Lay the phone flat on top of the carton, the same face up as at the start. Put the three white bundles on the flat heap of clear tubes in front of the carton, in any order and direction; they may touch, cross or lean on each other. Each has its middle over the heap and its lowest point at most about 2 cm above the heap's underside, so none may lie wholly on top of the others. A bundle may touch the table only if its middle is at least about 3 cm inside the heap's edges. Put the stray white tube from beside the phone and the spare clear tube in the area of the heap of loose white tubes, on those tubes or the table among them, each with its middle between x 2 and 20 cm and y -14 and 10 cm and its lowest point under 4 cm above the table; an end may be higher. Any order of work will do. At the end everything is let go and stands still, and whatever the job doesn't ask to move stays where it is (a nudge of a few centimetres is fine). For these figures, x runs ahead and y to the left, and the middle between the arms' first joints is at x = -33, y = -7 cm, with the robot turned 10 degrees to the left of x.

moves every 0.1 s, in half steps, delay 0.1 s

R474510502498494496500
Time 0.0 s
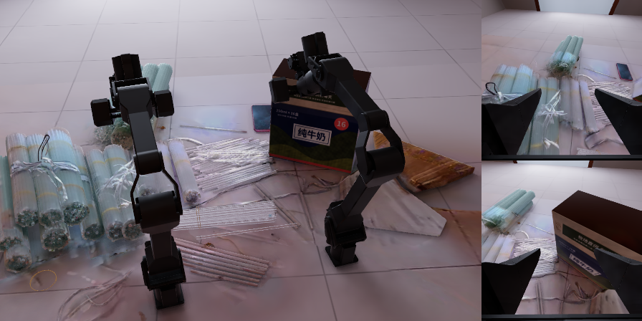C538 R535673535477564574596500530087 L431666505476561576596501529086

R450520503496486495500
R416532504495478489491
R396540505495476485491
R380546507496474481492
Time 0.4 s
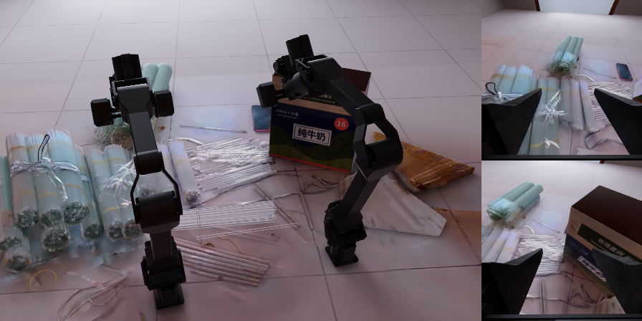C538 R520679535473568568591494542074 L431666505476561576596501529086

R378550511499476480500
R379554521499476483490
R382556530500476486500
R393562549498474489489
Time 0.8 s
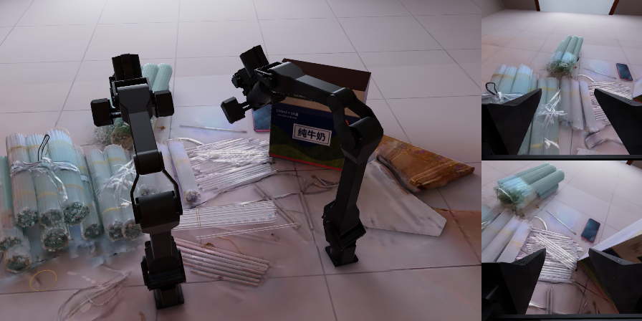C538 R497690539471573562581484557060 L431666505476561576596501529086

R402566562496474492500
R420566581496474499489
R432568592495476504500
R449568603496476509489
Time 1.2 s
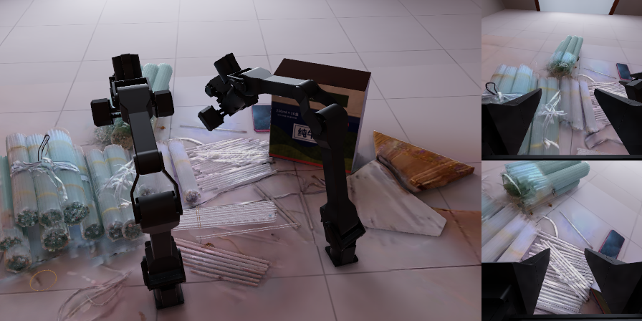C538 R481705555462575554569485570046 L431666505476561576596501529086

R455568604497474512500
R459570605502474516489
R464572606506474516500
R465566597509476515491
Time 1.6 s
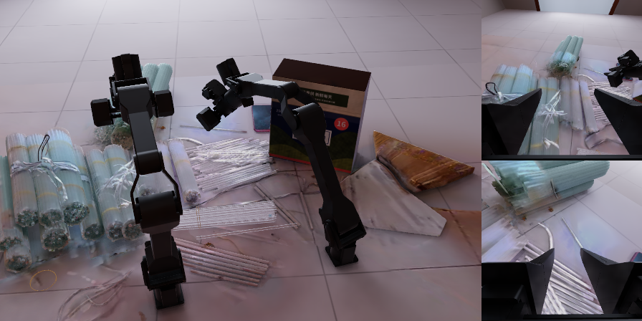C538 R473721576447571545558491581032 L431666505476561576596501529086

R469560587511478517500
R477544564510484514493
R484530547509488511500
R492512523506494506500
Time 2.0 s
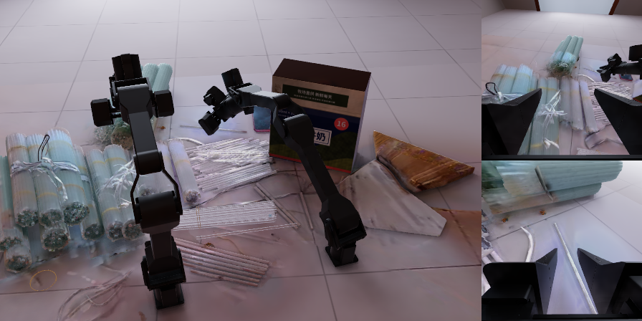C538 R469732590435563543549492587025 L431666505476561576596501529086

R496502507
hold
R498496499
R497494501
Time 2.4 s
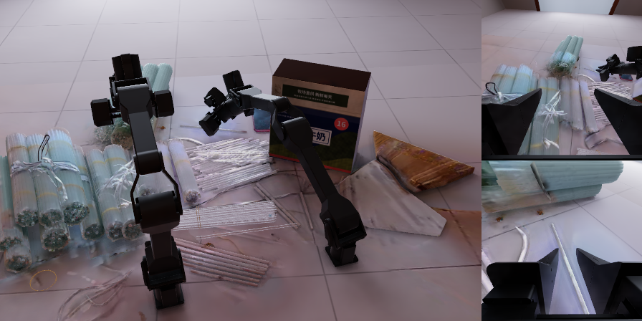C538 R468733590434562542548492587028 L431667505476561576596501529086

R497496501
R497496501
hold
hold
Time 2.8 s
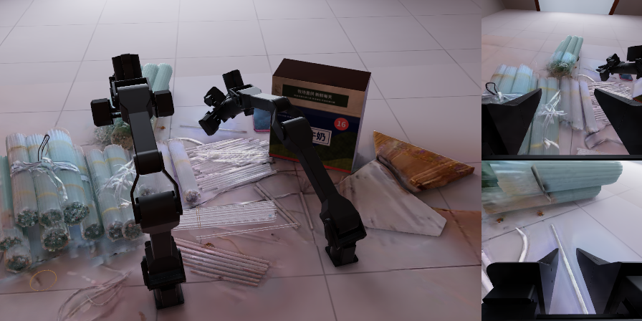C538 R468732591434562542548491587028 L431667505476561576596501529086

hold
R507514497497500493500
R515528495494500487500
R510532499495500489500
R499530504
R497522505
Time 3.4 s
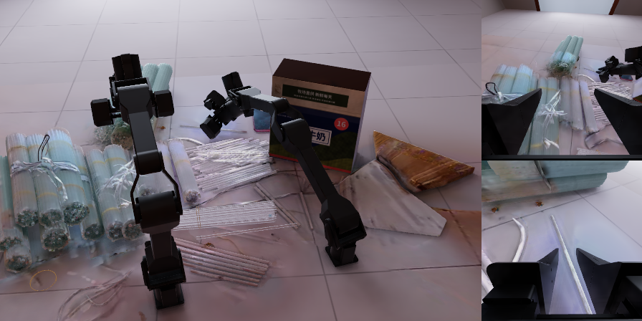C538 R470737590438567540547491588028 L431667505476561576596501529086

R499514502
R502510501
R500512500
R500508500500502500472
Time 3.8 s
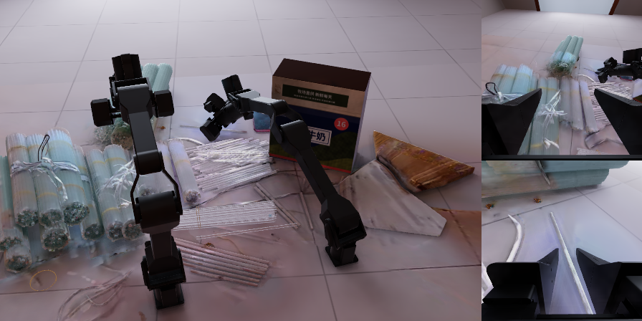C538 R469739591437566541547491588028 L431667505476561576596501529086

R500508500500502500472
R503506499500500500486
R503504499
R503508499
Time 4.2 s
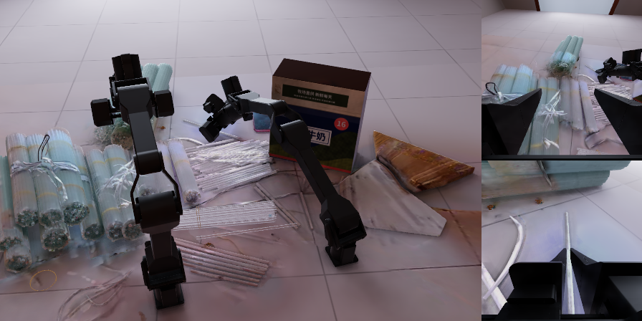C538 R468739590436566540547491588004 L431667505476561576596501529086

R503506499
R504484498
R507466493
R509446489
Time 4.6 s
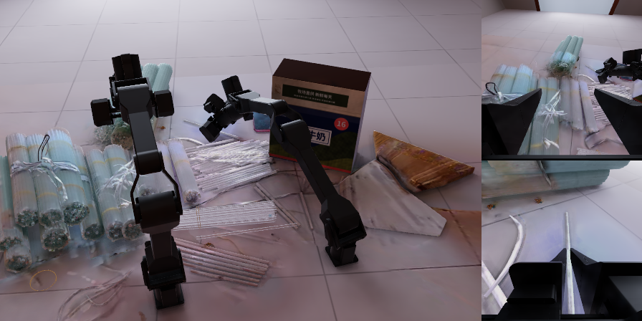C538 R470739590437567540547491588004 L431667505476561576596501529086

R503430488
R498454492
R498480496
R498494499
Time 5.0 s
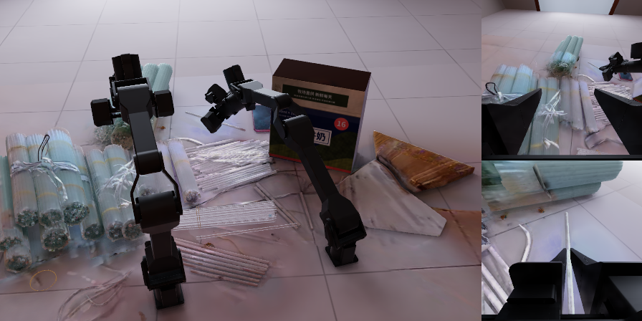C538 R471730589438567541548491587004 L431667505476561576596501529086

hold
R496492499
R496494499
R498496499
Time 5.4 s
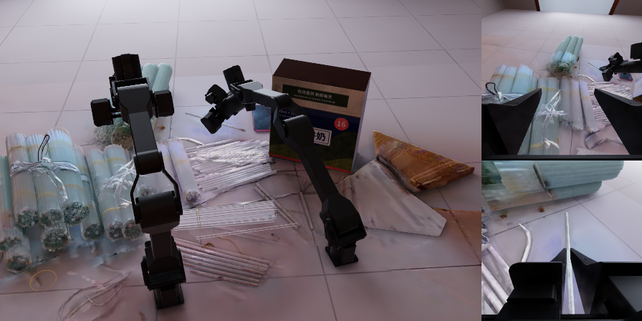C538 R471730588438567541547491588004 L431667505476561576596501529086

hold
hold
R502496475
R504494447500498500496
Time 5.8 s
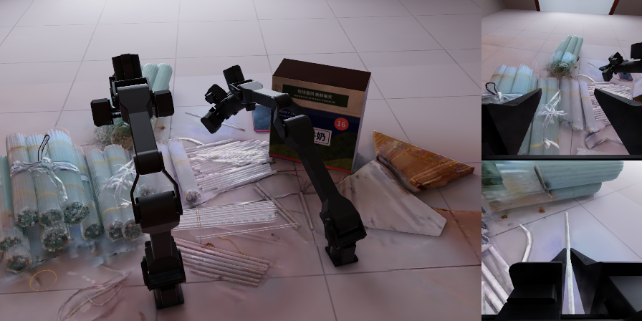C538 R471730587438567540547491588004 L431667505476561576596501529086

R511494411498496499496
R516496388498494499496
R531504377500492500496
R543510377500492500496
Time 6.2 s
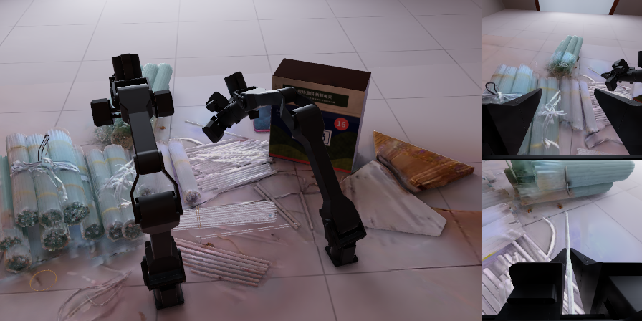C538 R474728566436567538543491590004 L431667505476561576596501529086

R542526401500492500496
R535538422500494500496
R521540454
R510534473
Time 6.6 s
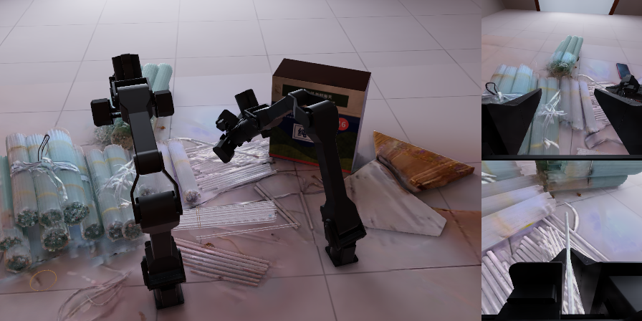C538 R481733550435567535540491591004 L431667505476561576596501529086

R504518491500500500518
R502508497500500500519
R500500500500500500516
hold
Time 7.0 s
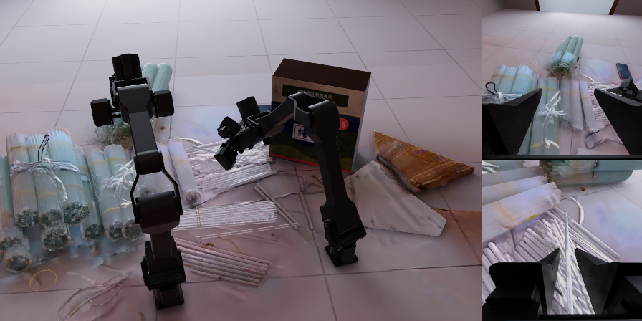C538 R481735549434567535540491591022 L431667505476561576596501529086

hold
hold
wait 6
R500472500 L505510474494500498496
R499444497498502499500 L510520449491498496500
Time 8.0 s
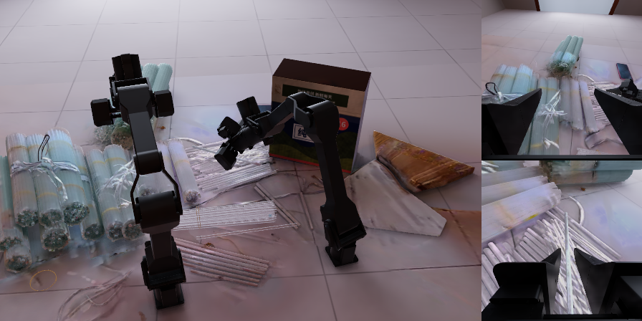C538 R481735549435567535539491591021 L432667504476562575596501529085

R479430484482520498511 L518534414483496493491
R458434472467538495511 L526542392479496491500
R448462463458550494517 L528548377477496492489
R448484459458554494510 L529550373477494492500
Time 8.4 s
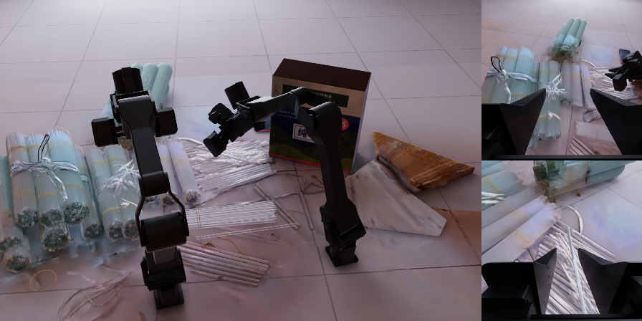C538 R476723545442574535554502584036 L435673487478571567595501531073

R450498453460556495517 L531548381479494491490
R452502449463558495509 L527546391481494492500
R457502450469558496517 L520534419484496495494
R458502451473556497508 L517524442489496498500
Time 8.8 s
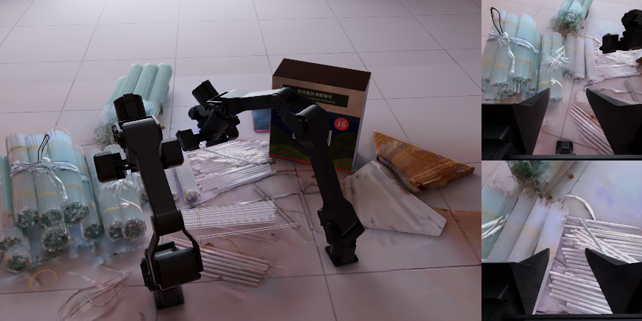C538 R465722534460585534582517554059 L441682464479580556594500535061

R469502463482542498510 L509512472
R479500474489530498500 L502504489
R492500490496514499500
hold
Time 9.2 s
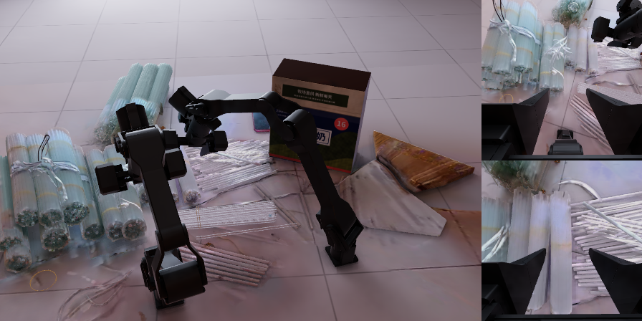C538 R459722527472589535594520526070 L442684458478582554593501536059

hold
hold
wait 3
R496514499
R491530499
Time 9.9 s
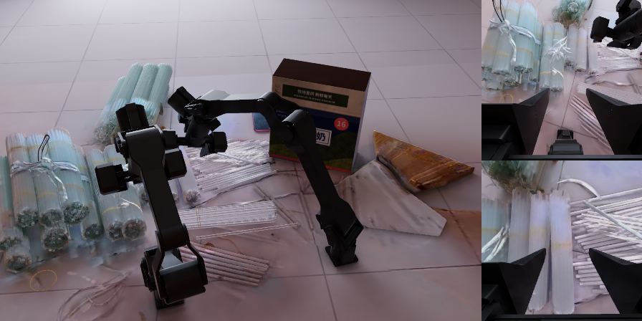C538 R459723527471589534594520527070 L442684458478582554593501536059

R489540498
R491542499501498498500
R491536499
R493532500
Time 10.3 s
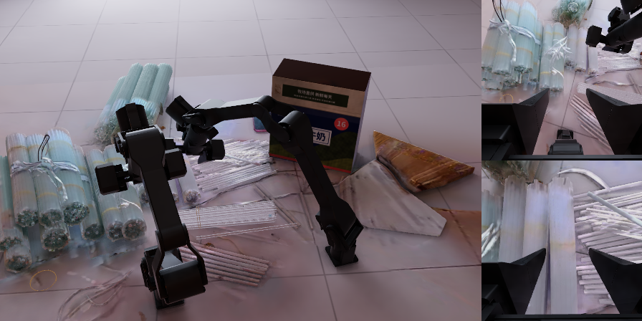C538 R457731526471589534594520528070 L442684458478582554593501536059

R496526499
R496522499
R497514501500500500460
R500506500500500500460
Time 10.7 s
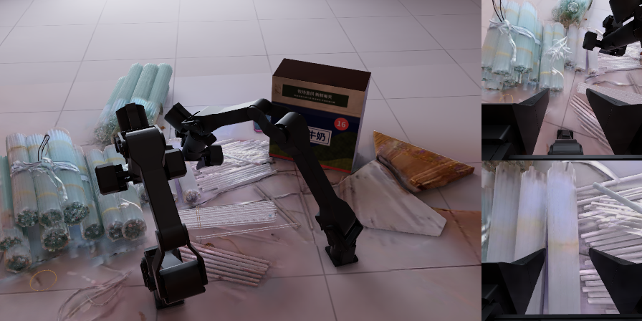C538 R456735526471589534594520528056 L442684458478582554593501536059

R502502501500500500469
R502502501500500500486
R501502498500500500487
R502502501500500500487
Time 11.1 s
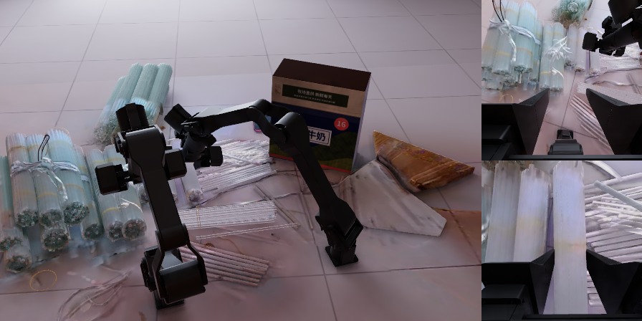C538 R456735526471589535594520529038 L442684458479582554593501536059

R508484503
R512464503
R519438503
R521422504
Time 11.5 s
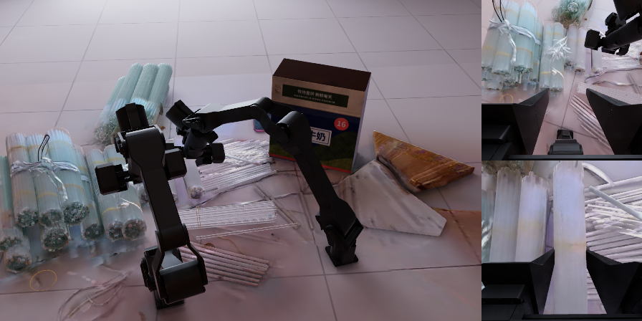C538 R458729527471589534594520528038 L442684458479582554593501536059

R519428503
R517438504
R509466501
R503488499
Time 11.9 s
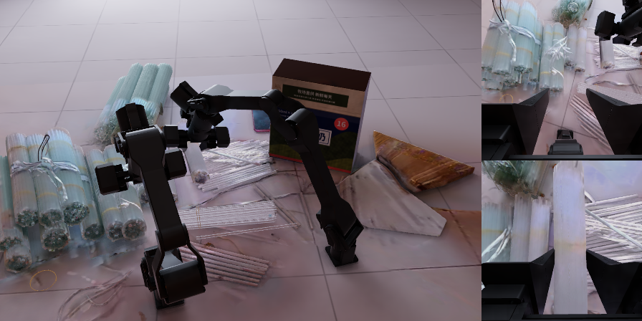C538 R461717528471589535594520528038 L442684458479582554593501536059

R500500500
hold
hold
R525494490496508499490
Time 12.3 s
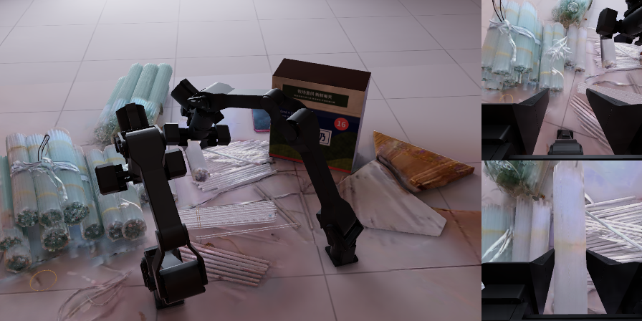C538 R461717528471589534594520528038 L442684458479582554593501536059

R551490481492516497490
R589484470491528496490
R611480466489534498490
R626480458489538498490
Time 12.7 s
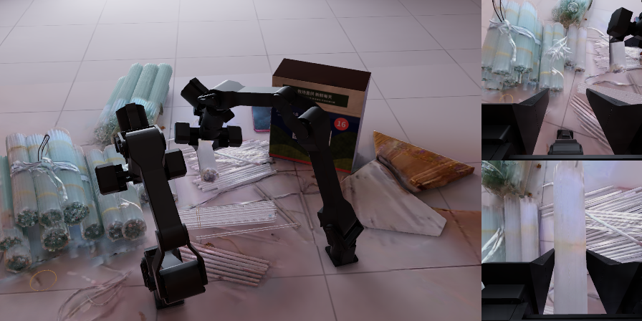C538 R476714522478592533598519511038 L442684458479582554593501536059

R631480454489540498490
R632484453491542499490
R633486451491542499490
R632492453491546499490
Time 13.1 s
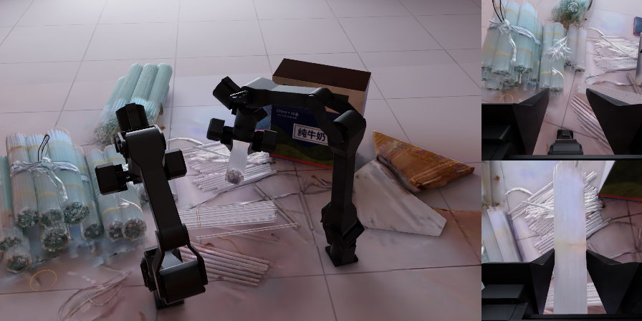C538 R502709513489594533597518482038 L442684458479582554593501536059

R632496453491548499490
R633504454493552500490
R634508457496554499490
R636514465498558499490
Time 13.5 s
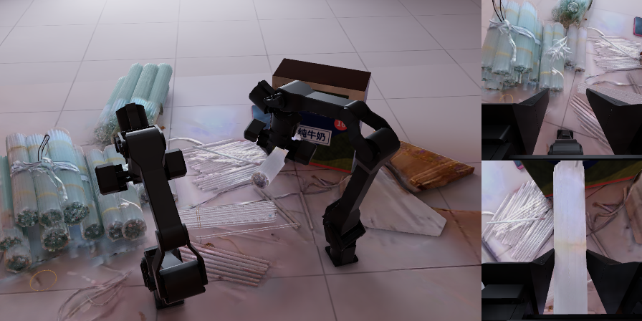C538 R525709506499595530587516453038 L442684458479582554593501536059

R638518469499560497490
R639524482503560495490
R639528493507560493490
R639528510513554487490
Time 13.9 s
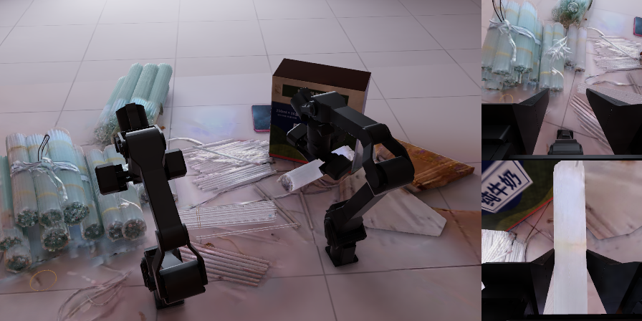C538 R556713502516594529556515419038 L442684458479582554593501536059

R637526521515548484490
R623530531517536482490
R609536534517528482490
R562550526510514488490
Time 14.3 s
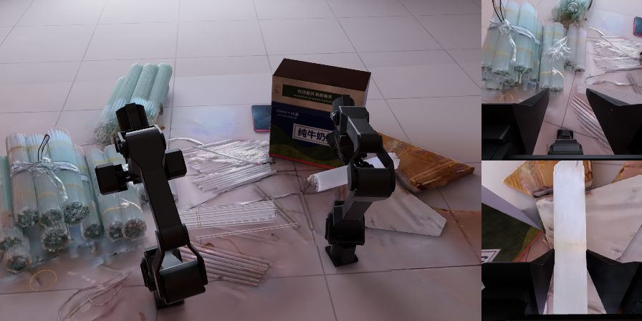C538 R581720508535588532534520408038 L442684458479582554593501536059

R526560515503506495490
R503550509
R501536506
R499516504500500500521
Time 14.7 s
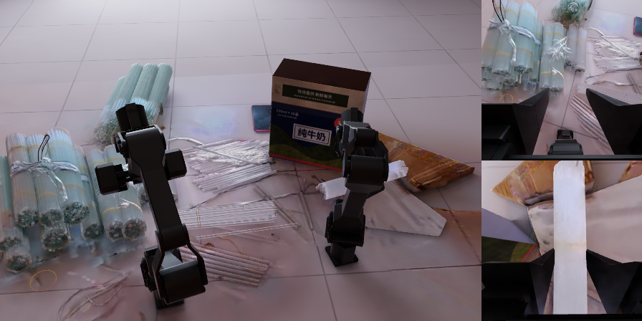C538 R585730510537587533533521408038 L442684458479582554593501536059

R500506500500500500521
R500498500500500500516
hold
hold
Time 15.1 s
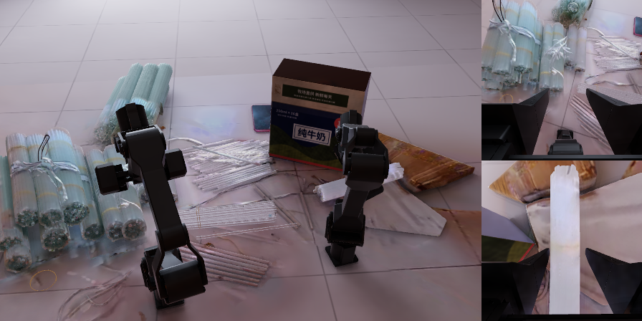C538 R584730510537587533533520408058 L442684458479582554593501536059

hold
hold
hold
hold
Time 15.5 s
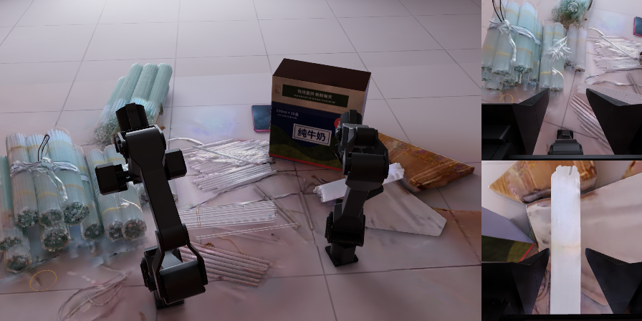C538 R584730510537587533533520408058 L442684458479582554593501536059

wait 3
R502474494
R501448488
R492420494500496500500
R484406499499494502500
R436438517494474506500
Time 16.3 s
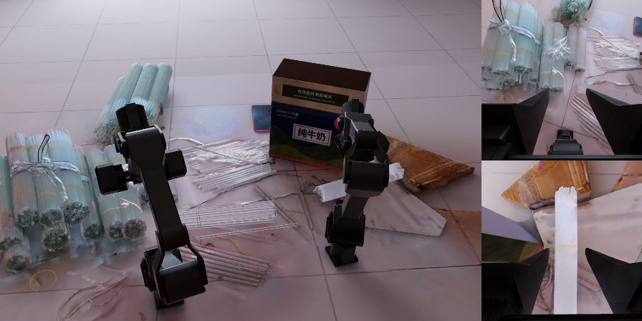C538 R583716509536587533535520408058 L442684458479582554593501536059

R391476534489456509500
R365502541487446508500
R368504537487450506500
R365506533488452504500
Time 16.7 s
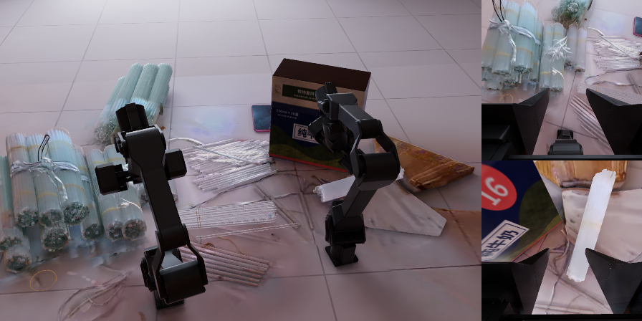C538 R559714515521591535562515423058 L442684458479582554593501536059

R365504531489452505500
R364504528492454504505
R364504525495456504505
R363506522498458503500
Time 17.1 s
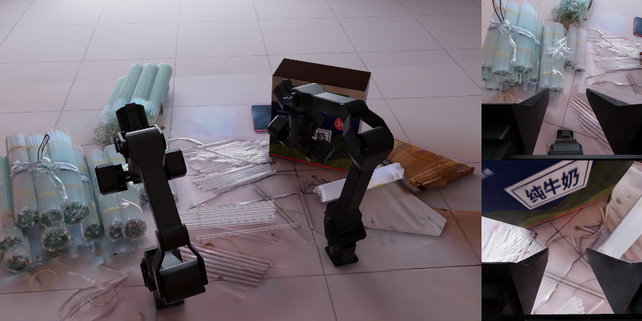C538 R532715520507594534583513445063 L442684458479582554593501536059

R363504519498458503500
R362504517499460502500
R363504515502462501500
R362506512505462503500
